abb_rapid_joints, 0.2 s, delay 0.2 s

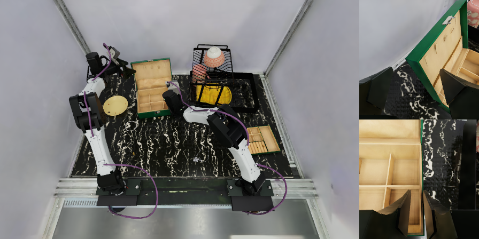R joints 45 132 90 13 34 15, 479 56 74, 91 13 -40, 15 -99 3, 22. L joints 13 137 112 9 60 14, 627 306 189, 67 -73 -13, -74 -67 -3, 83. Camera -116 3 849, 51 2 -86, 1 -100 -2
T_ROB_R: MoveAbsJ [45.3,131.6,89.8,13.2,33.7,15.2], vmax, fine, tool0;
T_ROB_R: g_MoveTo 22.1;
T_ROB_L: MoveAbsJ [12.5,136.7,112.5,9.5,59.8,14.3], vmax, fine, tool0;
T_ROB_L: g_MoveTo 82.7;

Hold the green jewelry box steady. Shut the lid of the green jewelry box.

T_ROB_R: MoveAbsJ [44.9,131.6,88.3,14.8,33.3,15.2], vmax, fine, tool0;
T_ROB_R: g_MoveTo 0.0;
T_ROB_L: MoveAbsJ [8.0,135.1,106.6,13.1,56.0,11.4], vmax, fine, tool0;
T_ROB_L: g_MoveTo 83.1;
